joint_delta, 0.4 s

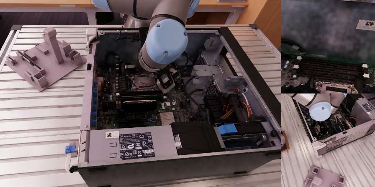R joints 68 -82 130 -107 -104 -23, 280 -36 11, -53 -4 -85, -9 100 1, 82. Camera 738 -127 483, -60 13 -79, 12 99 7

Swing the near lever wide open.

R502508501495500502499
